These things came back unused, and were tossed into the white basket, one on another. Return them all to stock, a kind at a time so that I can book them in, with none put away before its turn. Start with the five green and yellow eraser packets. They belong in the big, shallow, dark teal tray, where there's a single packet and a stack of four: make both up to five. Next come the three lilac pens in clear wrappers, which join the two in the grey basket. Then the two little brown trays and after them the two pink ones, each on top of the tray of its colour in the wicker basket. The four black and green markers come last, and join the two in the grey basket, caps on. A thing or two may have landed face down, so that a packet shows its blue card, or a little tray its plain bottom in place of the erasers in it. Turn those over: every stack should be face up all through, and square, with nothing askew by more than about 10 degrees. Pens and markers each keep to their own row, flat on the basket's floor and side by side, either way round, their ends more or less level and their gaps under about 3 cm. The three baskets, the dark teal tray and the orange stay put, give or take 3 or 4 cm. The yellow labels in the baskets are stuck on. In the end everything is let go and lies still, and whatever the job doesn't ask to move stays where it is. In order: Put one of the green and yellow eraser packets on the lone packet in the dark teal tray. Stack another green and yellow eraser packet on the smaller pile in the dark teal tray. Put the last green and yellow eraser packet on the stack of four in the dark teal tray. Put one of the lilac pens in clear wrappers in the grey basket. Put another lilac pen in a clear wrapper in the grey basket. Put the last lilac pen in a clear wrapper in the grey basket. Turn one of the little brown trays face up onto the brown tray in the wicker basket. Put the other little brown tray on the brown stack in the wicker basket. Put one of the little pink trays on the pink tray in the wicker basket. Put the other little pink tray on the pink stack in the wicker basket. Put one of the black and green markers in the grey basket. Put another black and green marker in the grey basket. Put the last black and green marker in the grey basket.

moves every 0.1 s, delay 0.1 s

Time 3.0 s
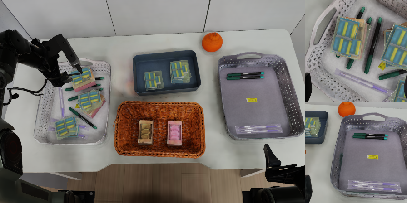C566 R573648285495548587600499506100 L418662354514594530552519417089

L498526519496508499500
L497532523496510499500
L498525516496507498500
L499522512497506498500
L499520511498505498500
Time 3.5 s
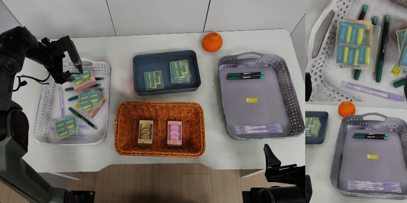C566 R573648285495548587600499506100 L416673362516596524542515411089

L499520512498505498500
L499519510498505498500
L499515509498504498500
L500511507499503498500
L501508505
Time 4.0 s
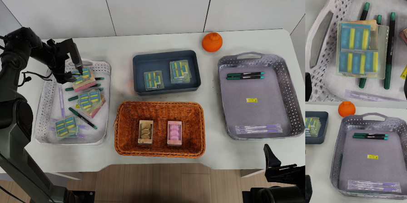C566 R573648285495548587600499506100 L415681365518596520536512408089

L501507504499501498500
L501507505
L500508505499501498500
L500508504499502498500
L501506503
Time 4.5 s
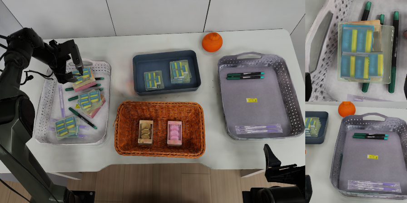C566 R573648285495548587600499506100 L415684367519596519534511407089

L501503502
L502500502
L502499502
L502500501
hold
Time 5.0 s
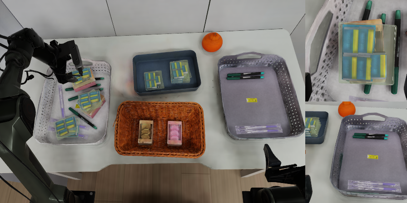C566 R573648285495548587600499506100 L415686367520596518533511406089

hold
hold
hold
hold
L501503500
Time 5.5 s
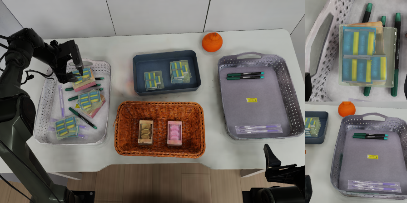C566 R573648285495548587600499506100 L415686368521596518533511406089

L501506500498500500500
L502514500496500500500
L504520500495501499500
L504524499495501499500
L504525499495501499500
L504522499497501500500
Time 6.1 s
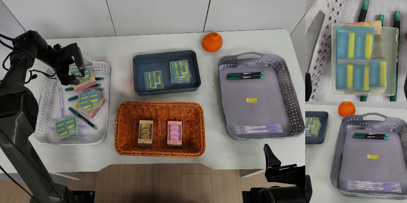C566 R573648285495548587600499506100 L415693367522597513533505406089

L503518501
L503513502
L503510501
L504507500
L504504500
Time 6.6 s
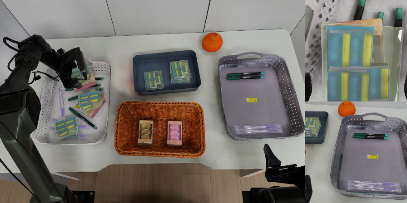C566 R573648285495548587600499506100 L415698367523597510533502406089

L504503500
L504503500
L503503500
L503502500
L502501500
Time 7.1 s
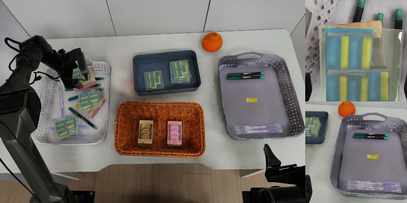C566 R573648285495548587600499506100 L416699367522597510532503405089

hold
L500500500499500500467
L499500500499500500467
L499500500500500500481
L499499501500500500493
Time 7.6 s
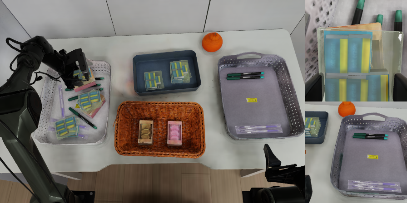C566 R573648285495548587600499506100 L416700367522597510532502405064

L499499501500500500493
L499499501500500500493
L499495500
L500491500501500500490
L500482499502499500490
L500474500503499501490
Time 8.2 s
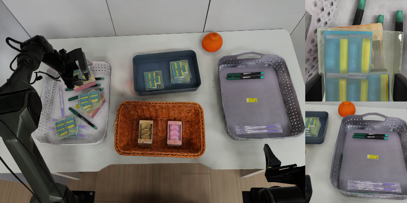C566 R573648285495548587600499506100 L416699367523597510532502405064

L499472499503499501490
L499475499
L499483499
L499489500
L499492500
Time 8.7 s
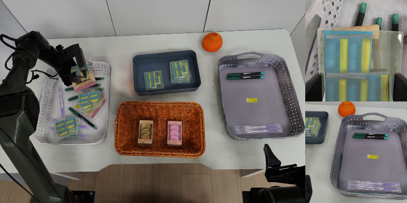C566 R573648285495548587600499506100 L417693367522597512533505406064

L499492500
L499493500
L499493500
L499494500
L500495500
L500497500
hold
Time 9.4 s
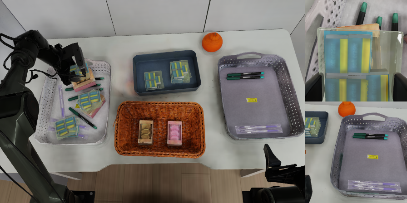C566 R573648285495548587600499506100 L416691367522597513533505406064

hold
hold
L506498500500497500490
L511495500499494500490
L524490500499489501490
L533487500499484502490
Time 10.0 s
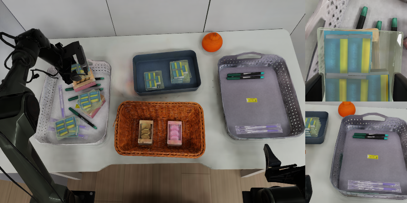C566 R573648285495548587600499506100 L419689367521597514537505407064

L528489499499486501490
L530490500500485501490
L531490500500483501490
L529491501500483501490
L534492501501483500490
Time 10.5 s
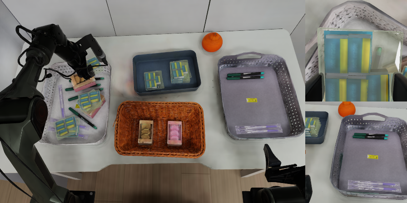C566 R573648285495548587600499506100 L432684367515598515554505416064

L536493502501482500490
L532494502502483500490
L534497502502482499490
L537497504502482498490
L533499504502483498490
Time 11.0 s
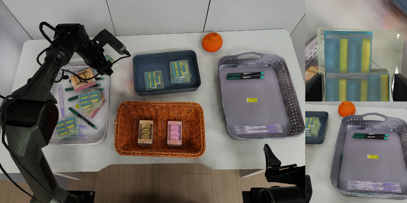C566 R573648285495548587600499506100 L447681367510598518572505431064

L536501504502483498490
L538505505502481498490
L532507505502484498490
L533512505502482498490
L535517505501480498490
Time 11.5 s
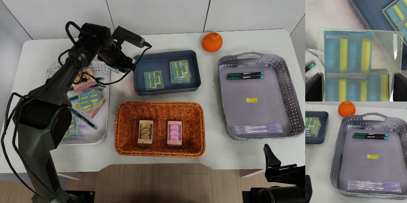C566 R573648285495548587600499506100 L462680367508597522587505450064

L526515505501484498490
L526521505501483498490
L527525506501481499490
L521521506501484499490
L523525505501483499490
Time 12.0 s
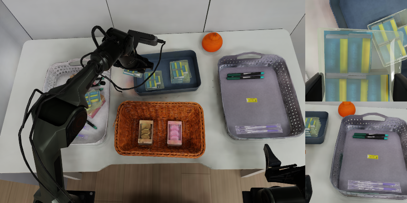C566 R573648285495548587600499506100 L472685367504597523596503471064

L525528505501482498490
L520523506502485498490
L523526504502484498490
L523527505503484498490
L519523505503486498490
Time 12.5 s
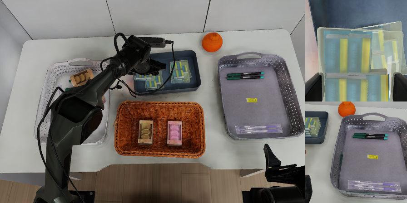C566 R573648285495548587600499506100 L482695367499597524600502496064

L515524504503490498490
L511523504502493499490
L509522505502494499490
L507518504502496499490
L504516504
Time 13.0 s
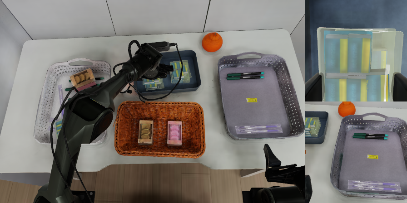C566 R573648285495548587600499506100 L487703367496597525600501510064

L503515504
L501516503
L500518501
L500517501
L500517501
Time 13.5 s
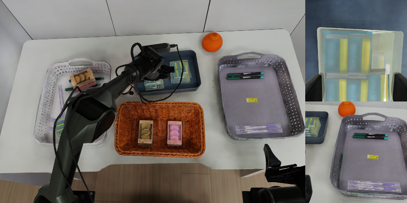C566 R573648285495548587600499506100 L488706368497596527599500512064

L500516501
L500513501
L499511500
L499509500
L499508500
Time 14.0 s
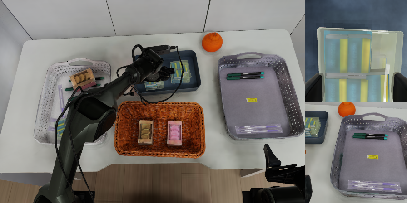C566 R573648285495548587600499506100 L488709368497596526599500512064

L499507501
L499507501
L499506501
L499505500
L499503500
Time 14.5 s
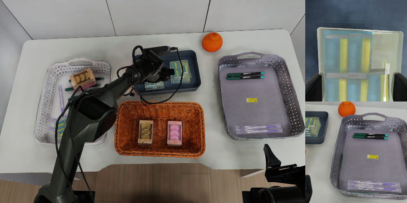C566 R573648285495548587600499506100 L488710368497596527599500511064

hold
hold
hold
hold
L500500501500500500515
L500500501500500500515
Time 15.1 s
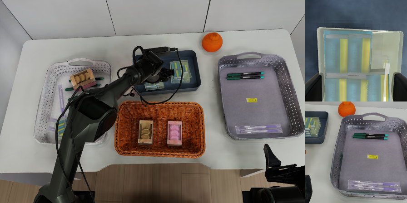C566 R573648285495548587600499506100 L488711368497596527599500511065

L500499501500500500510
hold
hold
hold
L499497500
L499494499
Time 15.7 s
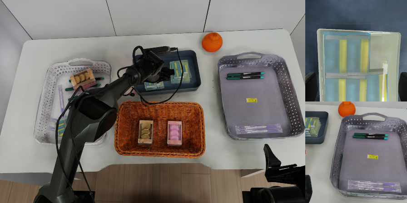C566 R573648285495548587600499506100 L488711368497596527599500511077

L499486499
L498478499
L495469497499505501500
L493463496500510501500
L489461494500517501511
L485462492499521502511
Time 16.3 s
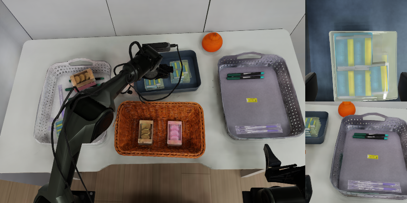C566 R573648285495548587600499506100 L486702368497596527600502504080

L481466489499524503505
L480468487498525503500
L477473486498525503500
L475477485498525504500
L470484482496524504500
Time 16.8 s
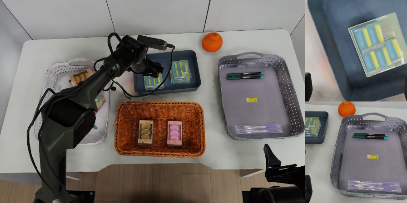C566 R573648285495548587600499506100 L480690366502596527597505474088

L466490481495524505500
L463494479494524504500
L461497479494525504500
L474498484496517502500
L474498484496517501500
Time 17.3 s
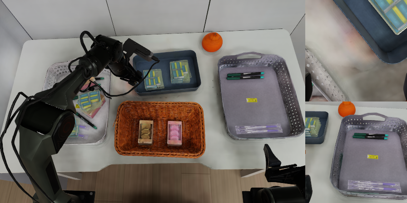C566 R573648285495548587600499506100 L464686359504598520580509441088

L471498482496518501500
L476498484496515500500
L472498483497516500500
L468498481496517500500
L473498482497516499500
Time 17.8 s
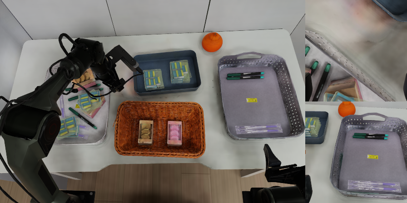C566 R573648285495548587600499506100 L452686354505599514565507424088

L472499483497516499500
L468499481497517498500
L471499482497516498500
L474500483498515498500
L478500484499512497500
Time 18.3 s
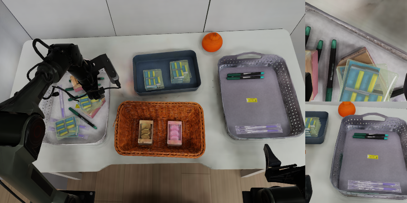C566 R573648285495548587600499506100 L438686349509599510545505411088

L482500485499511497500
L486500487499509497500
L489500489499507498500
L493499491499505498500
L495499492499504498500
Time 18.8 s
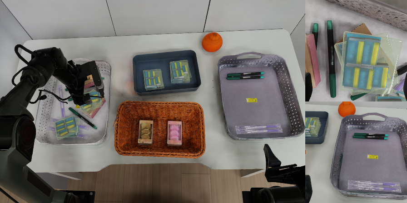C566 R573648285495548587600499506100 L430687345511599508533503406088

L496499492499503497500
L496499491499504497500
L496500491499504497500
L496500491499503498500
L499499492
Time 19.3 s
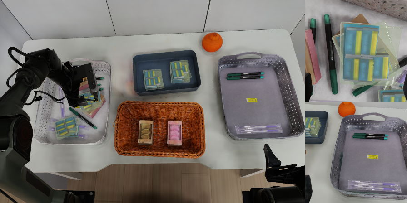C566 R573648285495548587600499506100 L426687343513599507528503404088

L502498493
L503498495
L503498495
L503499495
L504499495
L503499496
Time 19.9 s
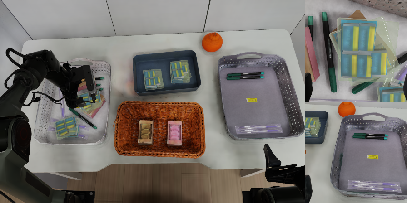C566 R573648285495548587600499506100 L426687342513599507527503404088

L502499497
L501499498
hold
hold
hold
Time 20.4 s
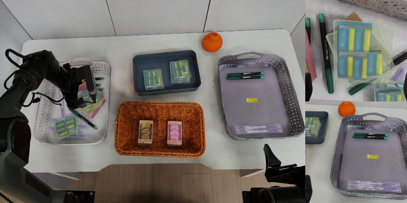C566 R573648285495548587600499506100 L427687342514599506527502404088

hold
L501503500
L501506500
L502514500500501499500
L502520502
L503526503
L503529503500501499500
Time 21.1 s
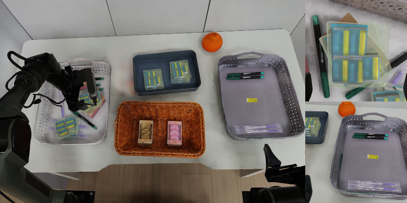C566 R573648285495548587600499506100 L427689340515599505526501404088

L501527503
L500524502
L500518502
L500514502
L500509502
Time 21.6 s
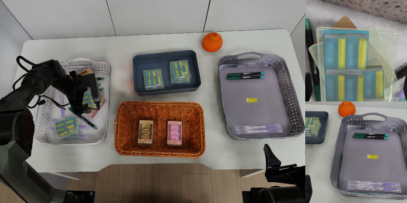C566 R573648285495548587600499506100 L428698341517598505525501403088

L500507502
L499506502
L499506502
L500506501
L500504501
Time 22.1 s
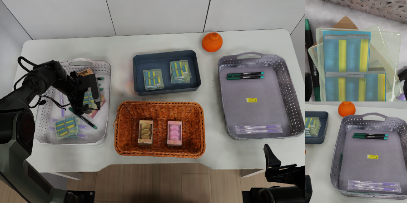C566 R573648285495548587600499506100 L428699341517598505525501403088

L500502501
hold
L500501500500500500468
L500500500500500500468
L500500500500500500482
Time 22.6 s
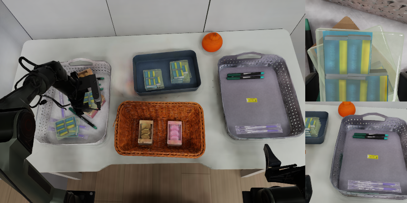C566 R573648285495548587600499506100 L428700341516599505525501403069

L500500500500500500493
L500500500500500500493
L500500500500500500493
L500496500
L500492500
L500483500
L500474501
L499472501
L498474502
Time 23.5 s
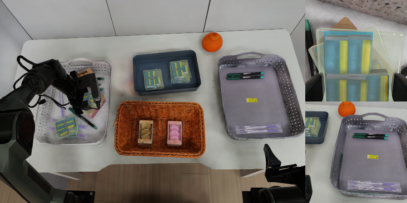C566 R573648285495548587600499506100 L428697341517598504525500403064

L498482501
L498488501
L498491501
L498492502
L497492502
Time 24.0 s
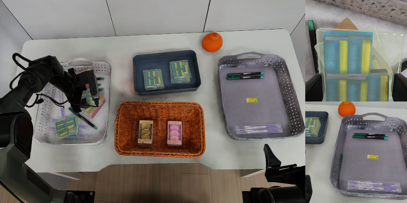C566 R573648285495548587600499506100 L428693341517598504525500403064

L497492502
L498493502
L499496501
hold
hold
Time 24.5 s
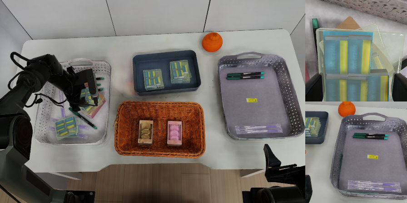C566 R573648285495548587600499506100 L428692341516598505525501403064

hold
L505498502500497500490
L510496505500495500490
L522493510500489501490
L533490513500485501490
L540489515500481501490
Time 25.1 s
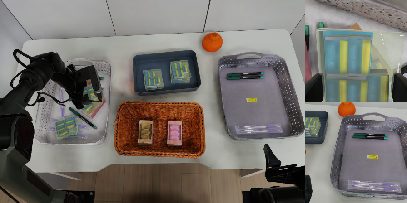C566 R573648285495548587600499506100 L431689344515599507533502406064

L542491515499478500490
L530496510498484500490
L530499510498483500490
L533501512499482500490
L526502509499486500490
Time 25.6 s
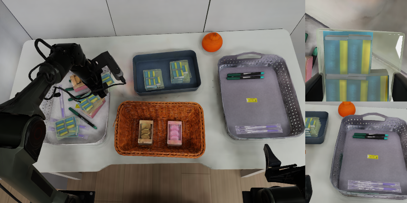C566 R573648285495548587600499506100 L445685350512599511556503417064

L528503510499484499490
L531504512499482499490
L538504515500478499490
L541505515500477499490
L539506515500477498490
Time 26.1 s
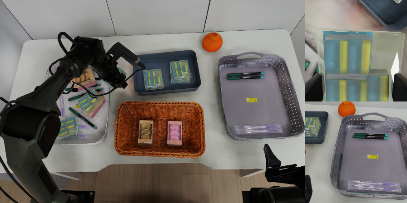C566 R573648285495548587600499506100 L458684355509599514576503435064

L537508514500476498490
L535512513500476498490
L534515513500476498490
L531519512499477498490
L530521512499477498490
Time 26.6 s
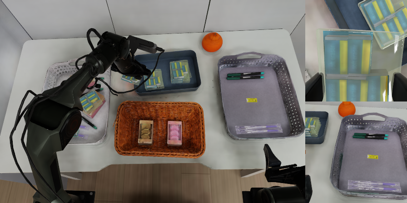C566 R573648285495548587600499506100 L472687362506598518593501464064

L529522511500477499490
L529523511500477499490
L528523510501477498490
L526524509501479498490
L518517506501486499490
